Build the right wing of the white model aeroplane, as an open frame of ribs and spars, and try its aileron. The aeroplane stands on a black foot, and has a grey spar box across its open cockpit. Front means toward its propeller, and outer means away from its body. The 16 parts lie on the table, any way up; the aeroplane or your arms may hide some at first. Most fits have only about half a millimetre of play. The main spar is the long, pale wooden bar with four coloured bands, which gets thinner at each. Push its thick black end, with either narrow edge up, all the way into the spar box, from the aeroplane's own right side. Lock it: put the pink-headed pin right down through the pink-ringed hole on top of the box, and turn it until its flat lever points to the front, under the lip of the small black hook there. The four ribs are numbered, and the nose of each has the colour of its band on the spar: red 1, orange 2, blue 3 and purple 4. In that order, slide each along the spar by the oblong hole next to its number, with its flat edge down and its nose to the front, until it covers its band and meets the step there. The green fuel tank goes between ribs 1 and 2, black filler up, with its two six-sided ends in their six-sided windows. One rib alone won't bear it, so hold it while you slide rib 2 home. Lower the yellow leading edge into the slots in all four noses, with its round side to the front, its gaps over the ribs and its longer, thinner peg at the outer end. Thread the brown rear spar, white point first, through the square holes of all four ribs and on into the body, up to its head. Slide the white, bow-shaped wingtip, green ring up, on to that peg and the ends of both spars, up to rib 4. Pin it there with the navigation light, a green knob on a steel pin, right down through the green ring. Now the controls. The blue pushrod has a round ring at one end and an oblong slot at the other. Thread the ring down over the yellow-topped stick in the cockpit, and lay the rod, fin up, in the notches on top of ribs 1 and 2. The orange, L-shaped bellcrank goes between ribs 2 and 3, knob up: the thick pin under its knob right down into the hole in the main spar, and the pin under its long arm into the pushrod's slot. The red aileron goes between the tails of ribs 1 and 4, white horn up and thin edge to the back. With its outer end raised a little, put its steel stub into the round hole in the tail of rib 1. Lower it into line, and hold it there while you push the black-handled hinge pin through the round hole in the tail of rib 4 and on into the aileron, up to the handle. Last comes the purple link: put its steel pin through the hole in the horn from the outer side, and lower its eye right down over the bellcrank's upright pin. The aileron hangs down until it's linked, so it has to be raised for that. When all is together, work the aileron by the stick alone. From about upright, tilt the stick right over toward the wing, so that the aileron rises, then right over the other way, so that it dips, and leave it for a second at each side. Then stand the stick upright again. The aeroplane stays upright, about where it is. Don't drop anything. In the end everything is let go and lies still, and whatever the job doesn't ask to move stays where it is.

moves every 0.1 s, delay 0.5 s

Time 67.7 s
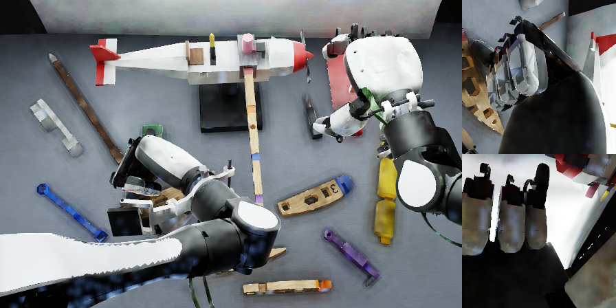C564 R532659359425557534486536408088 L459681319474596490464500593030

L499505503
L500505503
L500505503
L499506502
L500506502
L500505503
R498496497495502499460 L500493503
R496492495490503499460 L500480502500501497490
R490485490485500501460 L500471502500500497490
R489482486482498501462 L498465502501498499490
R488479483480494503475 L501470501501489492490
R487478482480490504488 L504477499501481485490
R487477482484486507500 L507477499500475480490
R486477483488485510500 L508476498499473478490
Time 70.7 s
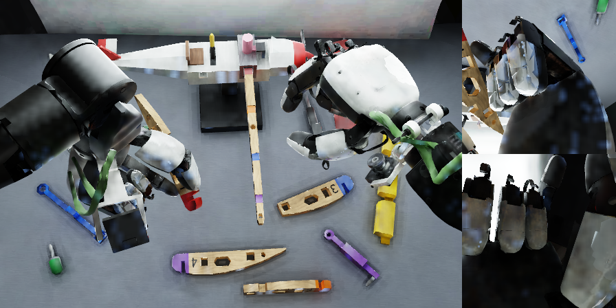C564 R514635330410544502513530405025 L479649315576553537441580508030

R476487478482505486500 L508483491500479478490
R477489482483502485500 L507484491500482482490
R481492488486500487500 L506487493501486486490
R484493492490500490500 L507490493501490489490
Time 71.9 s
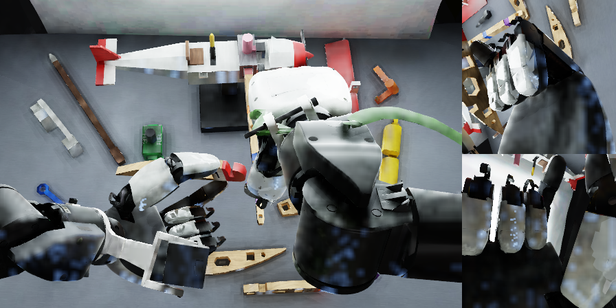C564 R503626313444583504482492402025 L490634312543504590518598487030

hold
hold
hold
hold
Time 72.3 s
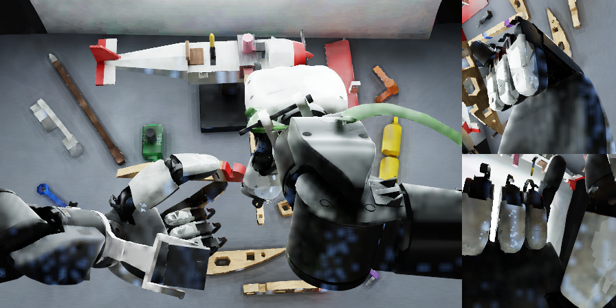C564 R503626313444583503482491402025 L490633311542504590519597487030

R496507500
R492513500500499499500
R490517500
R490516499500498498500
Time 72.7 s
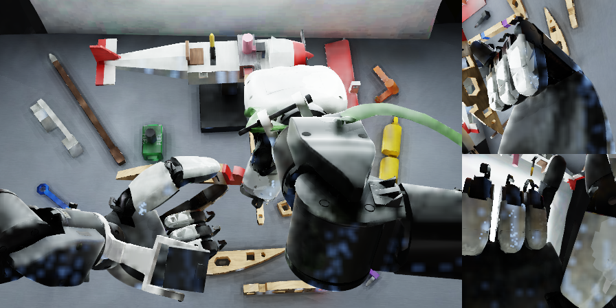C564 R503626313444583503482491402025 L490634311543504590518597487030

R492512500
R493509499
R494507500
R496506500500499499500
R497503500
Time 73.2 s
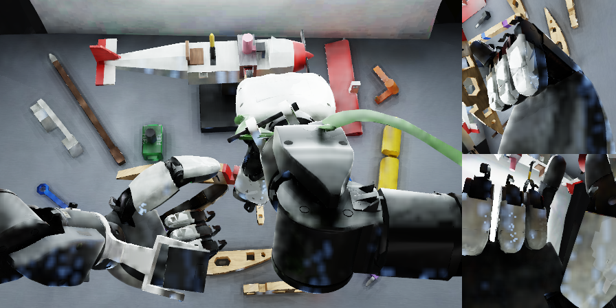C564 R501630313445584503482491402025 L490634311543504590518597487030

R498502500
hold
hold
R500500500500500500477
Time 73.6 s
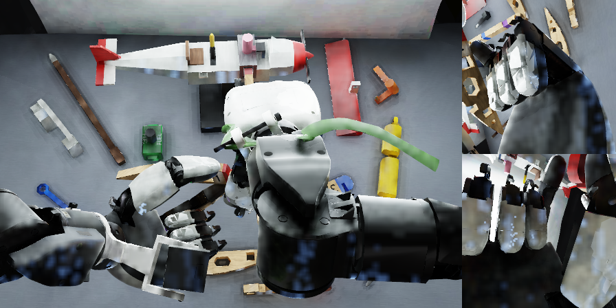C564 R498633313446584502483492402025 L490634311543504590518597487030

R501500500500500500477
R501500500500500500488
R501500499500500500494
R501500500500500500494
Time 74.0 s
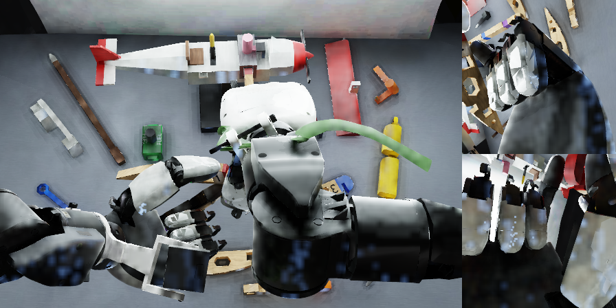C564 R498634313446584502483492402025 L490634311543504590518597487030

R500500500500500500494
L500501500500500500521
L500501500500500500521
L500501500500500500512
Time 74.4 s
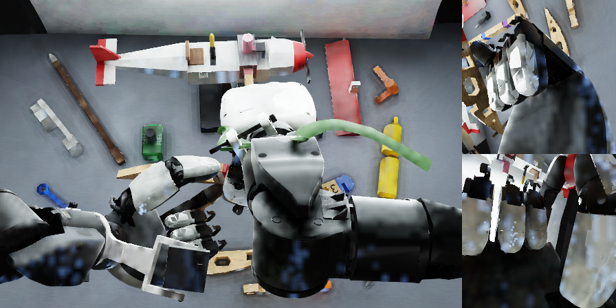C564 R498634313446584502483492402010 L490633311543504590518597487030

L500501500500500500508
L500500500500500500506
L500500500500500500505
L500501499500500500505
L500501499
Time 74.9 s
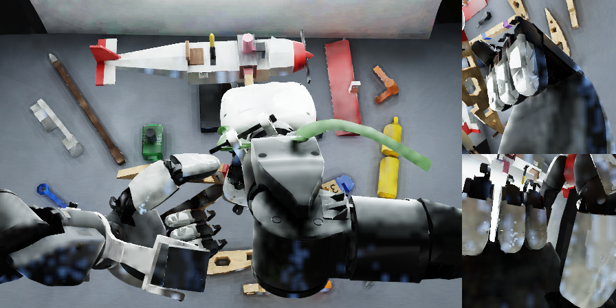C564 R498634313446584502483492402010 L490633311543504590518597487035

R503504510502500502494 L495499490
R505507521505499503494 L490498481
R509509525506500504494 L485494487501497499500
R512508526505502505494 L482488498502495497500
R514506522504503506494 L483483512504493496500
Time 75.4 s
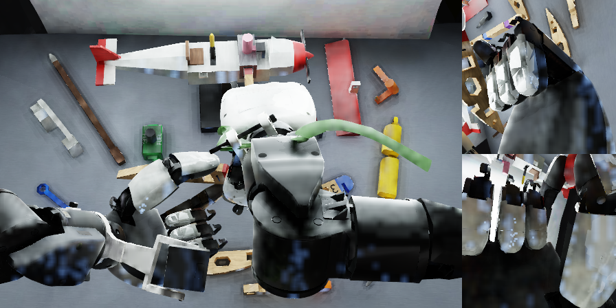C564 R498634313446584502483492402010 L490633311543503590519597487040

R514505519503504507494 L483483522504492496500
R515505514502504506494 L488486520503494497500
R515505512501504505494 L491488517503495497500
R515506509501504507494 L495494509501497498500
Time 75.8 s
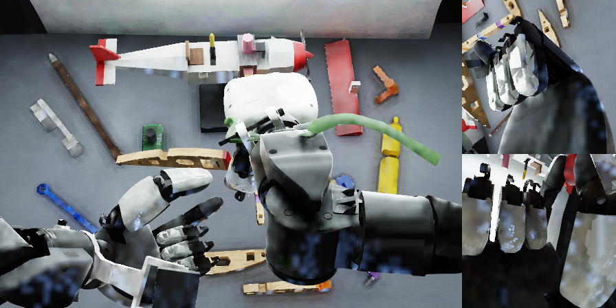C564 R498636319442581506485497401010 L488632306543502590520597488040

R515507507501505509494 L498498503
R517508505501505507494
R517509502501504506494
R513507500502502504494
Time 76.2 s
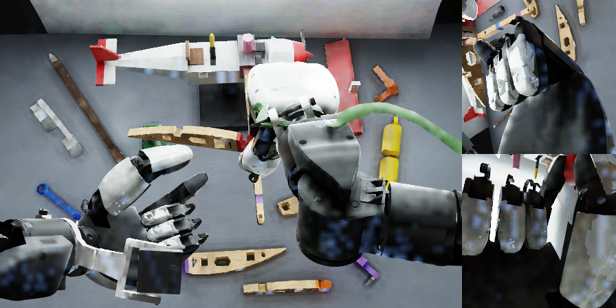C564 R501638325436576511482499402010 L484627311537497593524597493040

R511506498501500502494
R510508494502499502494
R511510490502498502494
R512513485502496499494
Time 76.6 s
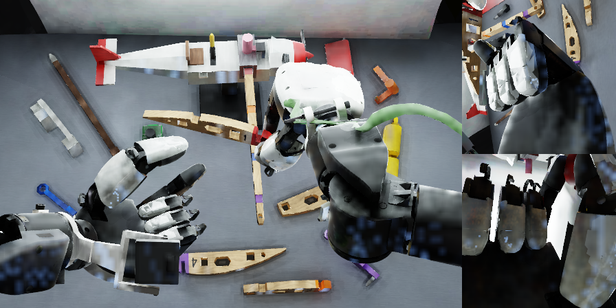C564 R506641328427567517475497403010 L483625313535495594526596495040

R510513483502495498494
R508514478502493497494
R508515474501492496494
R507518470500491495494
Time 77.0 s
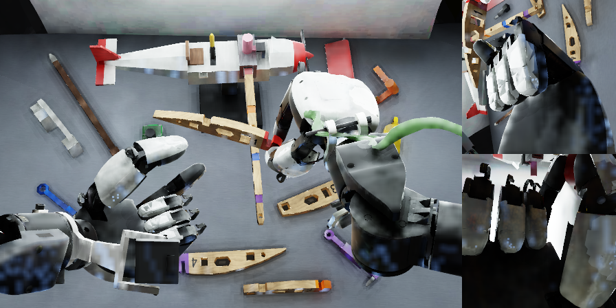C564 R510644327424562519475499403010 L483625313534495594526596495040

R505518469500490495494
R504519464499489495494
R503520461499488495494
R503515469499491496494
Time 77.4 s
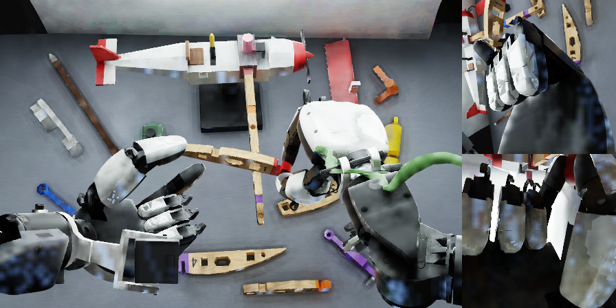C564 R513649319424564515483502402010 L482625313534495594526596495040

R504514475497493496494
R501509488497496498494
R499502503
R499499513
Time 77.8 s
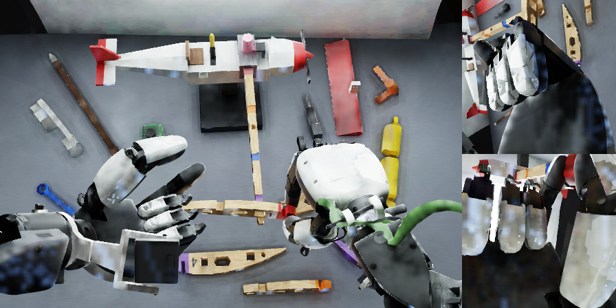C564 R514655308427568505497504400010 L482625313534495594526596495040

R500499516
R500499511
R499500504
hold
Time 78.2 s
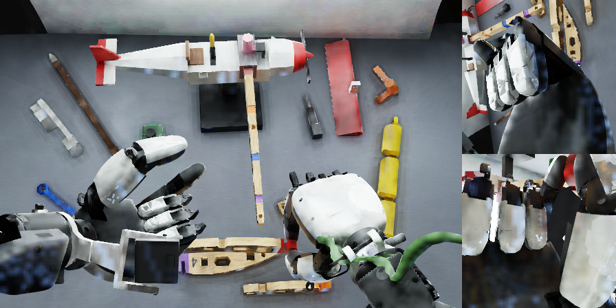C564 R515660299430571496506500400010 L482625313534495594526596495040

hold
hold
hold
R500501501500496497494
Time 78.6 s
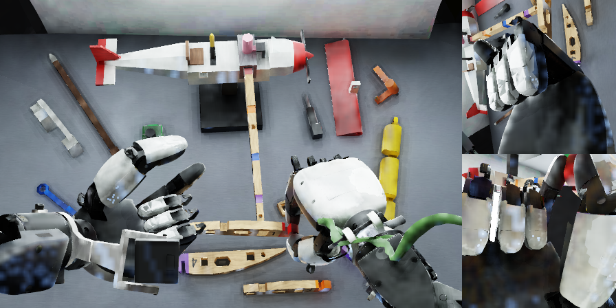C564 R515660304430571498505502400010 L482625313534495594526596495040

R500502502501493493494
R499500503501495496494
R498499501
hold
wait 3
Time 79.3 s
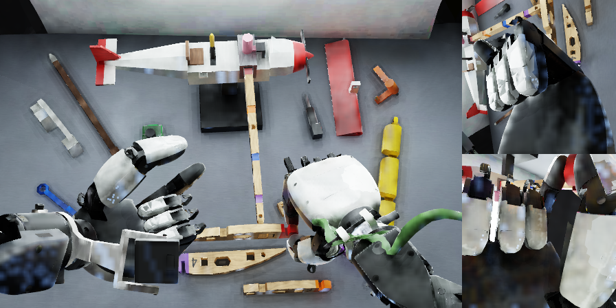C564 R515660305435575494511502401010 L482625313534495594526596495040

R500499500500501499494
R500499500
hold
R499500501
hold
R500500502
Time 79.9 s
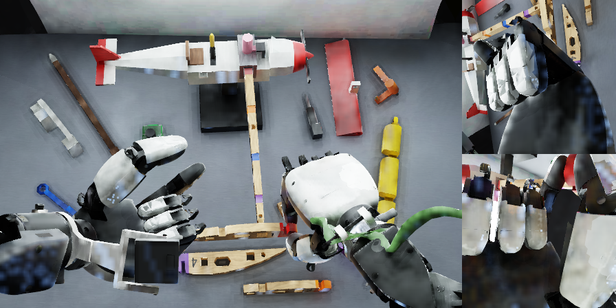C564 R515660305435576494512502401010 L482625313534495594526596495040

R500500502
R500500503
R500500503
R500500503
